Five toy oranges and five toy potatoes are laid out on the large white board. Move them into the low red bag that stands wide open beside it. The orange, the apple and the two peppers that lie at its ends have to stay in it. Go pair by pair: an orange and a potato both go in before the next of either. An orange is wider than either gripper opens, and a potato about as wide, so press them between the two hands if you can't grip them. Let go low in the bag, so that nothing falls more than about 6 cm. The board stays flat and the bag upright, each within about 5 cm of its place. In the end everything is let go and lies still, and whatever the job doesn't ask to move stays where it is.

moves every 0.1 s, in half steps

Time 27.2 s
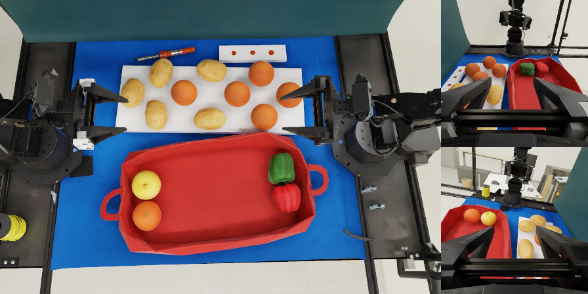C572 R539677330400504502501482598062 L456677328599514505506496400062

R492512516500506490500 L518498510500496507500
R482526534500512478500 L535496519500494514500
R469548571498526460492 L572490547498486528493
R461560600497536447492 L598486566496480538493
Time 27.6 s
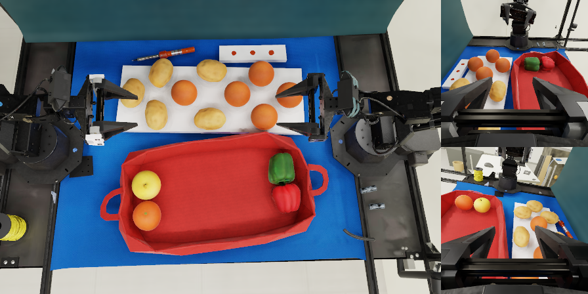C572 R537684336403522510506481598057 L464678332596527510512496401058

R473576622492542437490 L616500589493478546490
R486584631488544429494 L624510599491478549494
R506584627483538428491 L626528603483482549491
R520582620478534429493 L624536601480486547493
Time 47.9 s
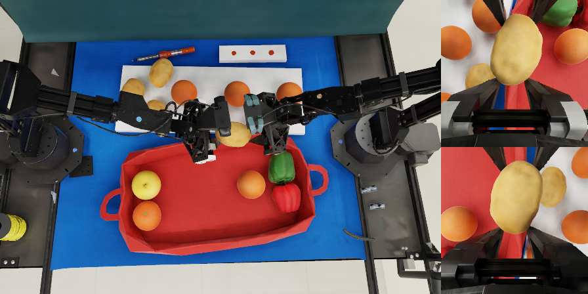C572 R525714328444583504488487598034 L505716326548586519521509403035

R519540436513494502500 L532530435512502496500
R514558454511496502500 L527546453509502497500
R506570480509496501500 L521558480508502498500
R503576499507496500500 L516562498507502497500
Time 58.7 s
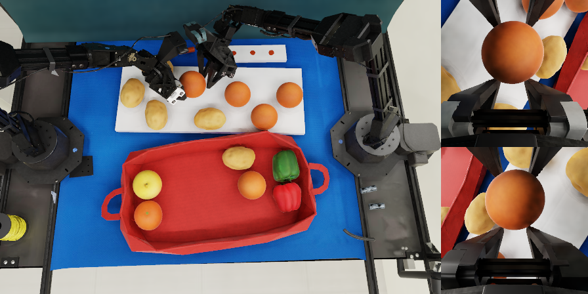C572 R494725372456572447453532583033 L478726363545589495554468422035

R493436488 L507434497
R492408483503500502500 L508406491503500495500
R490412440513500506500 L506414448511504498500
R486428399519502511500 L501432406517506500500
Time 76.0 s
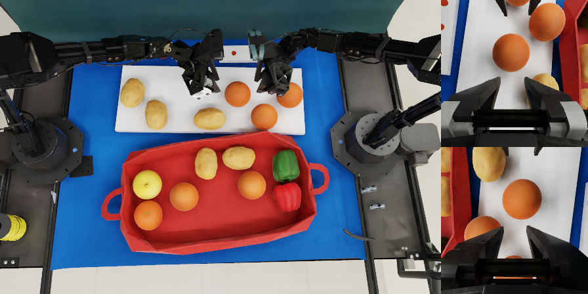C572 R532719368451587490495509599033 L505720368556583497512488401035

R497500505 L506498499
hold
hold
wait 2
R499520502 L502518497
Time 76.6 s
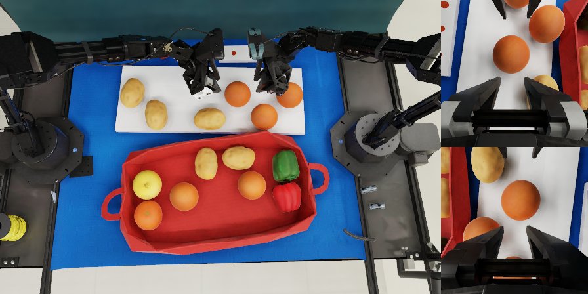C572 R531719368451587490495509599033 L506720368556583497512488401035

R498540503 L504538493
R499570502 L503570492
R503590499 L498594489
R505586496 L493590488
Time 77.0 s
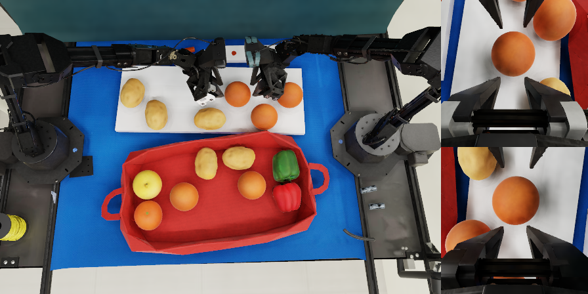C572 R530730370450586490494508600033 L507730368557582498511489401035

R508572496 L491576492
R509544494 L491546492
R509522494 L490526493
R508512491 L488514492
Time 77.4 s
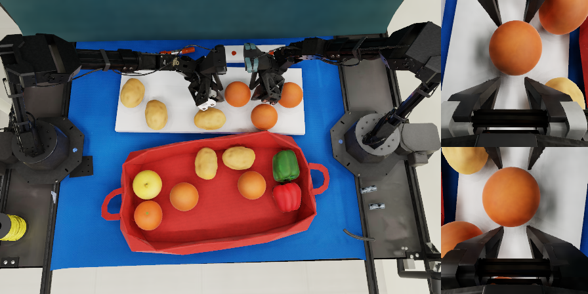C572 R529736370450586491495508600033 L508736368557582498512489401035

R508508491 L488512492
R507506493 L488512492
R503502495 L495508494
R489502498 L509504497
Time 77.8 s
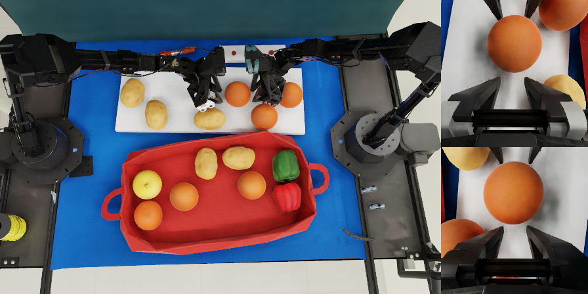C572 R530737369451587490495509599033 L507738367556583497512488401035

R473500496 L524502500
R468496498 L529496500
R469492496 L529488503
R479476498 L518466502
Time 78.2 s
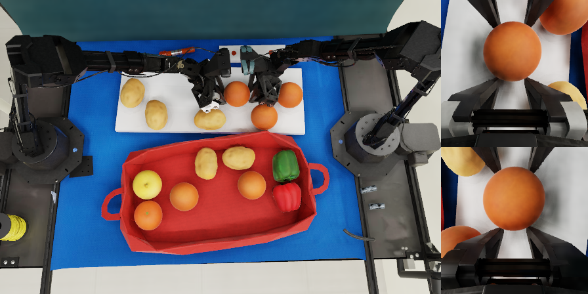C572 R528738369452587490496510599033 L509739367555584497513488402035

R486460500 L512444503
R487434501 L511416502
R487412501 L512388503503502492500
R487414501 L511392505504502493500
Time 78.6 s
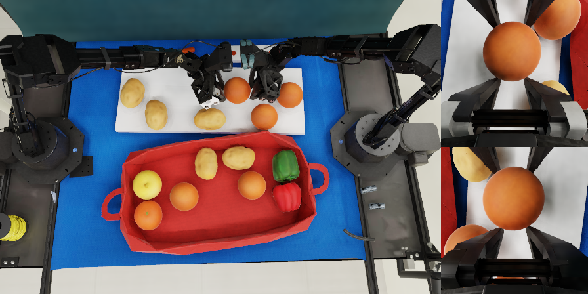C572 R528730368453587489496511599033 L509731366553585495513486402035

R489424502505498503500 L511402505506502492500
R486460503505498503500 L513450506506500492500
R487490501504498505500 L511492505503500492500
R487496501 L511500505502498494500
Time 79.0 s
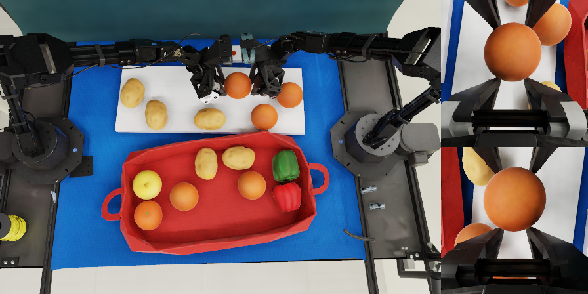C572 R528725369453588489495510599033 L509726368555584496512488401035

R487496501 L508500498
R488494499 L509494497
R489494498 L508494496
R488494499 L508492496
R488494499 L509492497
R489494498 L508492496
R491494499 L508494496
R491494499 L508494496
R491494499 L508494496
R491494499 L506494495
R491494499 L508492496
R491494499 L508492496
R491480499 L508476496
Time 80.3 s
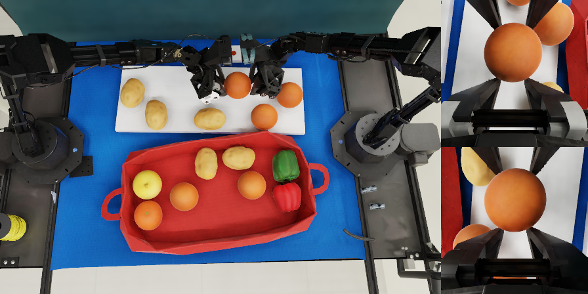C572 R528725369452587490495509599033 L509726368555584497512488401035

R491464499 L508460496
R486434493 L503428488
R481408489504498505500 L499394487503502495500
R453416451508498510500 L472404452508506498500
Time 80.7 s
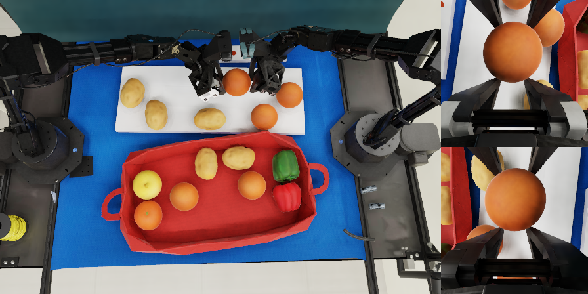C572 R527719368453587489497511599033 L509721367553584496514486402035

R430438418511500512500 L447426418511508502500
R408462389512498515500 L424456388510508507500
R400474381513498516500 L416474378510508510500
R397480384514500519500 L414482381512508508500
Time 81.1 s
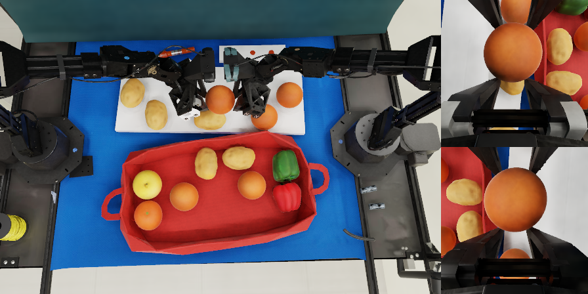C572 R513713349448585494499506600033 L495713348548588498512492401035

R397484389514500519500 L413488383512508508500
R401486394514500519500 L417490388512508508500
R403486398514500519500 L418492393510508510500
R408488408513500516500 L422496401510508510500
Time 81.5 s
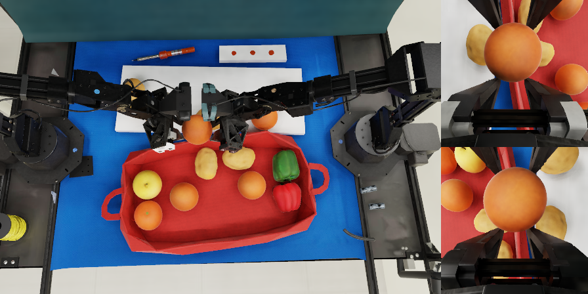C572 R498714328442581499501501600033 L480712328543590501510496401035

R411490413512498515500 L426502409512506508500
R420502429511498512500 L434520423508504506500
R428516439508498510500 L441534433506504502500
R445532463504498508500 L458554459
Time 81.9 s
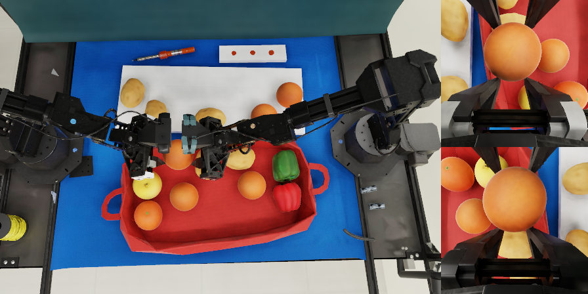C572 R486719314439579502500498600033 L468715313540592502508499400035

R457544481504498508500 L472566476
R472546498503500507500 L486570495
R478542507503500507500 L492570504
R484534509503500507500 L497560508
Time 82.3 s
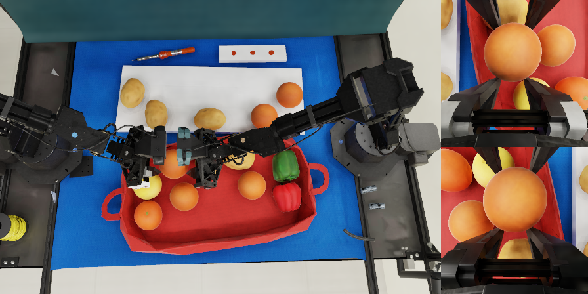C572 R483729311439579502500497600033 L465726311541591502508499400035

R488528514503500507500 L500552507
R490518515 L501540506
R490510515 L503532507
R497500515 L496520507
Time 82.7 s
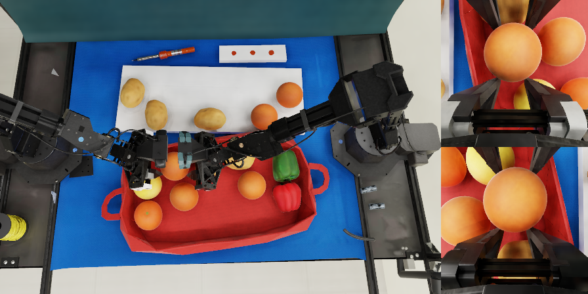C572 R483735311438578502500497600033 L465732311541591502508499400035

R507496514 L487510505
R514482515 L478496507
R518470512 L474482506
R509462511 L480486508
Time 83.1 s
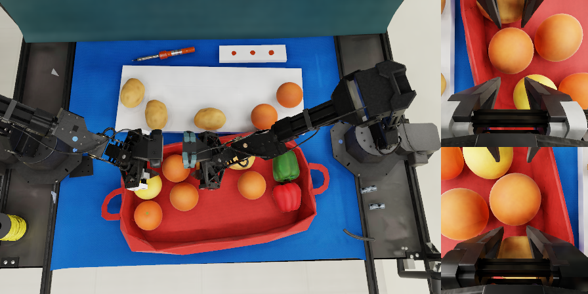C572 R485735312438579503500497600033 L463730311542591502508499400035

R503468509 L487498508
R499476509 L492506509
R497476508 L492508509
R497478508 L492508509
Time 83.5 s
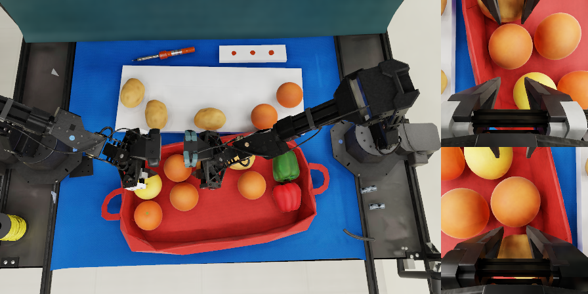C572 R486734312438578503500497600033 L462729311541591502508499400035

R497478508 L494508508
R497482508 L497506508
R498490506 L497504505
R499494504 L498504503
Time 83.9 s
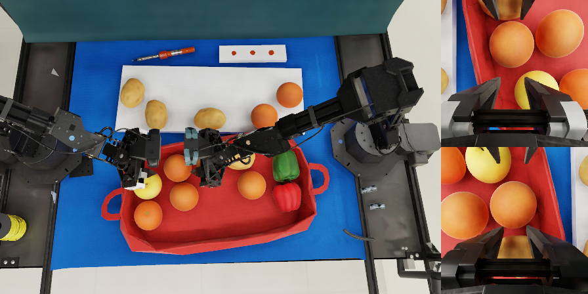C572 R485732313437577503500496600033 L461729311541591503507500400035

hold
hold
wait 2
R501478498 L502480501
R502458501 L502458501
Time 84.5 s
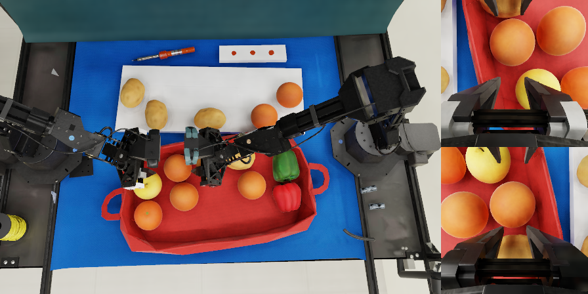C572 R486730314437578503500495600033 L460729312539592504507501400035

R513426516497500498500 L516424518498498496500
R522406535 L531398536494498491500
R548424576489504495500 L557422580489496488500
R574458608486504493500 L574452611485494483500
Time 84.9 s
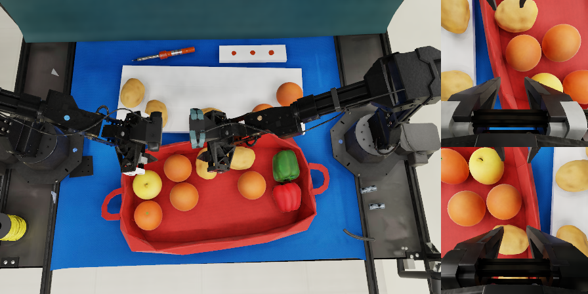C572 R492717322439579501497496600033 L465718321542591501504500400035

R590492624482506488500 L584480629484492482500
R589502621481508489500 L585488628482490480500
R577510596482506490500 L573494605485492483500
R566514577485504490500 L566498588487492484500
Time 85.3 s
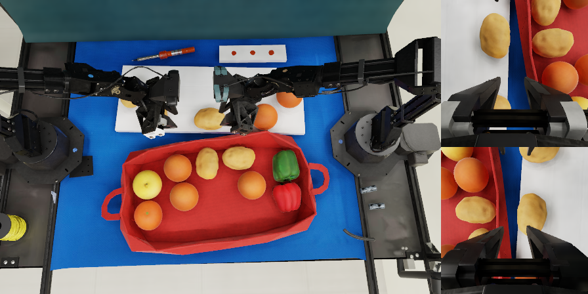C572 R507715343443582496499504600033 L477718342549587496505492400035

R544524549488502492500 L550504558489494488500
R529532529492502494500 L539508539492494490500
R512526511493502496500 L524502519496496492500
R504520501 L516494508497498493500
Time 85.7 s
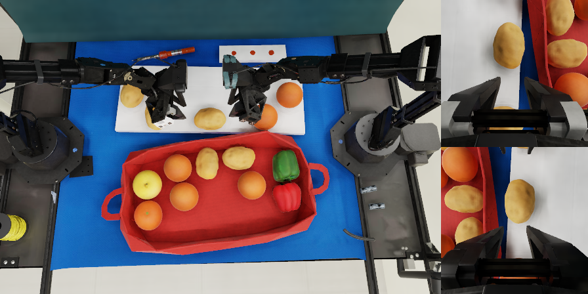C572 R512717349444583494500507600033 L481721348551586494506489401035

R501516496 L514486505
R501516496 L511486505
R501516496 L512486503
R501516496 L512484503
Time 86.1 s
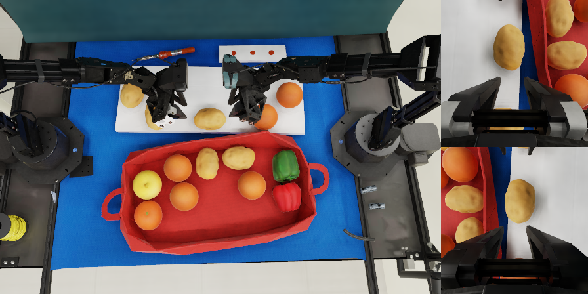C572 R512718349444583493500508600033 L482721348552585493507488401035

R499516497 L508488503
R499512497 L504494501
R501506498 L502496501
hold
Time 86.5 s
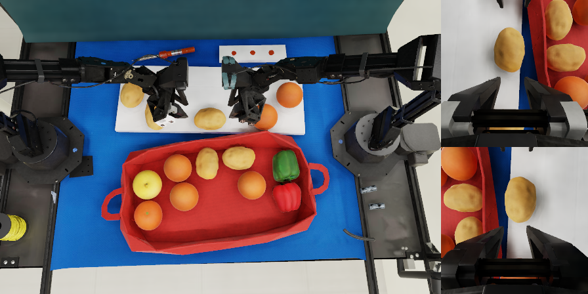C572 R512719349445584493500509600033 L483720348553585493507488401035

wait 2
R497522501 L504520498
R494542501 L507542497
R494572501 L505576496
R496590499 L500604490
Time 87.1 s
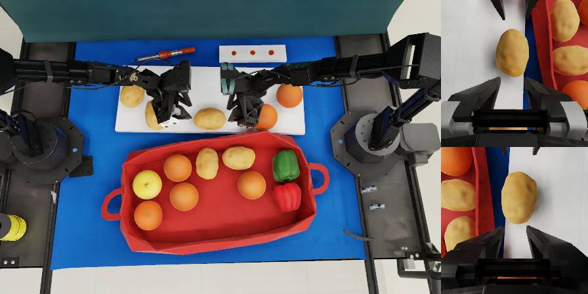C572 R511728349445583492499508600033 L485727349555583495506490401035

R498584499 L495598489497498505500
R500568500 L491584489497496505500
R501540498 L487554487497498505500
R501516498 L487532487496498507500
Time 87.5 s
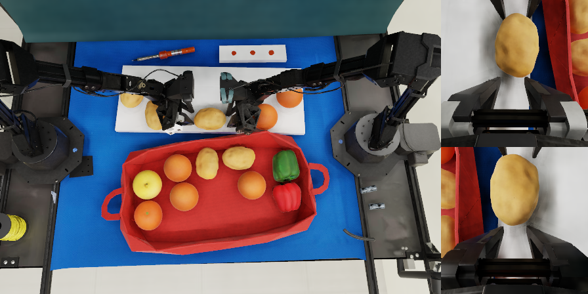C572 R511738349445583493500508600033 L486737350555584496508490401035

R502504497 L487518487497500505500
R502500497 L487514487
L487514487
L489514488
